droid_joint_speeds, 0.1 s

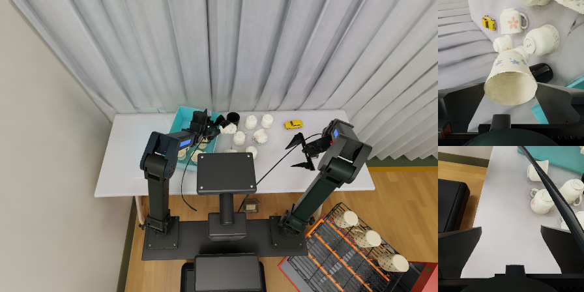R joints -30 119 80 -80 -35 42, 290 -298 175, -4 67 -74, 99 14 8, 83. L joints -20 119 66 16 32 -56, 456 -9 167, 47 -71 -51, -9 54 -84, 66. Camera -84 23 993, 47 0 -88, 0 -100 0

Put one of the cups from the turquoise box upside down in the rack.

[0.29, 0.03, 0.18, -0.10, -0.34, 0.32, 0.00, -0.01, 0.02, -0.17, 0.52, 0.36, -0.59, 0.71]
